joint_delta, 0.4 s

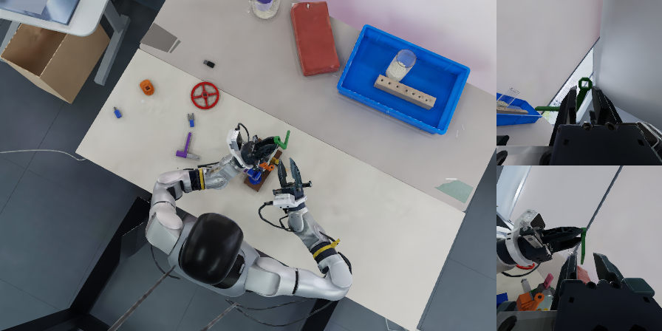R joints -33 -75 56 -26 23 -27 -35, 293 -72 247, 73 59 33, 41 -77 49, 24. L joints -41 26 -56 0 -92 -38 -26, 326 -21 275, 52 -54 67, -84 -14 53, 20. Camera 49 -72 1468, 16 7 -98, 40 -91 0

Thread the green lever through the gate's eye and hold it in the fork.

R454574503544517542518501 L500500500500500500500480
